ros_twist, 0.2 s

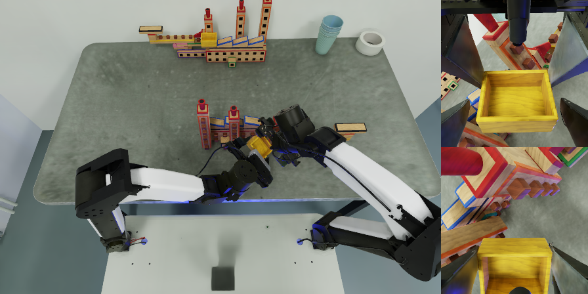R 256 -137 146, 46 32 -83, -57 -61 -55, 63. L 239 -112 139, 82 -48 -32, -57 -61 -55, 85. Camera -125 -9 823, 48 1 -88, -1 -100 -1

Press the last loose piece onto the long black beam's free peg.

right_twist: {linear: {x: 0.002, y: -0.004, z: 0.003}, angular: {x: 0.00, y: 0.00, z: 0.00}}
right_gripper: {position: 0.022}
left_twist: {linear: {x: -0.089, y: 0.063, z: 0.063}, angular: {x: 0.00, y: 0.00, z: 0.00}}
left_gripper: {position: 0.086}
